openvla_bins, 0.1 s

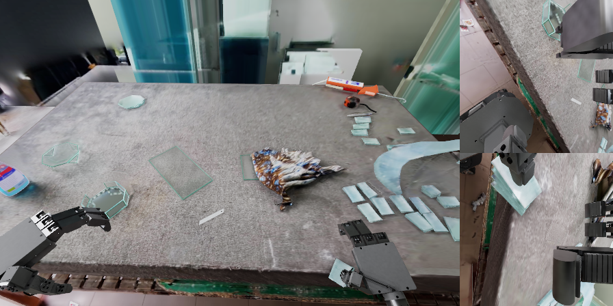R 361 301 649, 2 41 91, -39 84 -37, 93, tips -60 -42 149, -87 -146 147, -63 -167 144, -6 -90 64. L -368 250 528, 36 72 59, 15 -67 72, 123, tips -61 49 146, -92 187 127, -70 213 122, -11 105 32. Base. Camera 738, -1 -72 -69

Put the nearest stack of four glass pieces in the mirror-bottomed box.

127 129 125 131 132 126 181 128 127 128 128 128 128 128 128 128 128 128 128 128 128 128 128 128 128 245 128 128 128 128 128 128 128 128 128 128 128 128 128 128 128
